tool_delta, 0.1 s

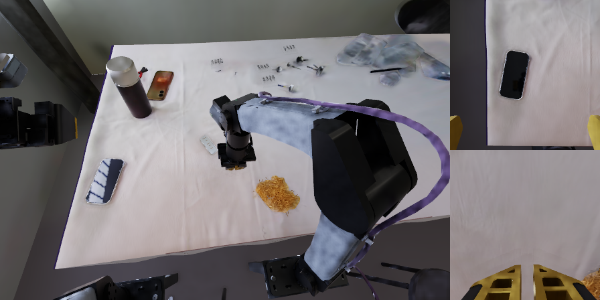R 58 539 258, 2 100 -7, 99 -1 11, 5. L -303 273 184, -6 90 44, 99 0 13, 93. Camera 584, 5 86 51, 100 -6 0

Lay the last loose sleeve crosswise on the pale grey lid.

R482519489500506448499 L500500500500500500501
